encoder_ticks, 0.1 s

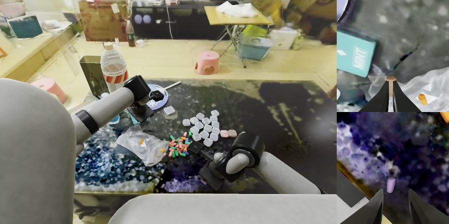R joints 9 45 -36 -148 28 89 11, 306 -74 46, 17 19 -97, 76 -65 1, 31. L joints -28 34 -38 -106 -3 78 -39, 532 163 78, 22 -7 -97, -74 -66 -12, 4. Torso joints 281. Base. Camera 64 59 611, 70 0 -72, 0 -100 0
2150,2555,1636,368,2371,3065,2179,31,1734,2439,1612,838,2019,2939,1607,4,281,0,0,2048

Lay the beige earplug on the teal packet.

2150,2555,1636,368,2371,3065,2179,32,1741,2366,1664,907,2005,2977,1646,4,281,0,0,2048
